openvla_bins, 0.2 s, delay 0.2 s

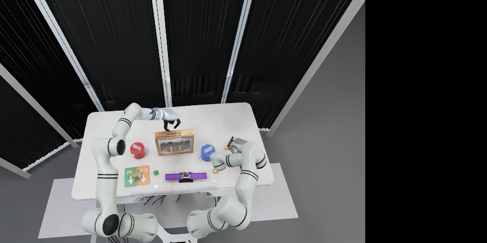R 330 183 1280, -12 50 86, 56 -68 47, 9, tips -14 100 102, -31 111 131, -29 87 77, -41 86 60, -60 81 55. L -61 43 1168, 17 90 41, 81 -36 46, 31, tips 17 93 114, 42 118 139, 36 84 80, 49 85 63, 64 81 53. Camera 1233, -1 -55 -83

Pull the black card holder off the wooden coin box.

128 128 128 128 128 128 0 128 128 128 128 128 128 128 128 128 128 128 128 128 128 128 128 128 128 128 128 128 73 128 128 128 128 128 128 128 128 128 128 128 128 128 128 128
